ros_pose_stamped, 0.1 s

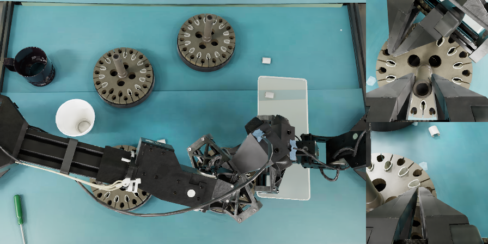R -15 -99 56, 8 88 -46, 100 -8 0, 0. L -59 -94 113, 25 -33 -91, -82 -57 -1, 15. Camera -157 6 797, 28 -1 -96, 0 -100 1
right_pose: {position: {x: -0.0146, y: -0.0986, z: 0.0556}, orientation: {x: -0.629, y: -0.580, z: -0.382, w: 0.349}}
right_gripper: {position: 0.0000}
left_pose: {position: {x: -0.0586, y: -0.0940, z: 0.1135}, orientation: {x: 0.865, y: -0.454, z: 0.192, w: 0.092}}
left_gripper: {position: 0.0154}

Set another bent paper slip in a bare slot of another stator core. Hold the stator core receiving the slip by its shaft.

right_pose: {position: {x: -0.0147, y: -0.0999, z: 0.0519}, orientation: {x: -0.633, y: -0.580, z: -0.377, w: 0.348}}
left_pose: {position: {x: -0.0588, y: -0.0939, z: 0.1135}, orientation: {x: 0.866, y: -0.453, z: 0.191, w: 0.092}}
left_gripper: {position: 0.0000}
